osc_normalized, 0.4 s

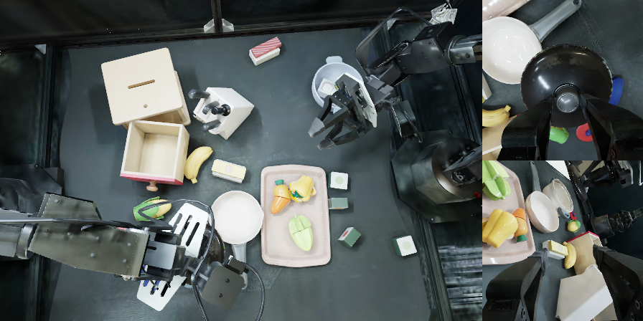R 75 -183 146, -59 77 -25, 27 48 83, 48. L -115 75 139, -7 -15 -99, -86 51 -1, 25. Camera -97 -12 714, 24 -3 -97, -9 -100 1

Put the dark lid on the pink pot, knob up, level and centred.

[0.000, 0.000, 0.000, 0.000, 0.000, 0.000, -0.61, -0.005, -0.004, -0.088, 0.000, 0.000, 0.000, 1.00]
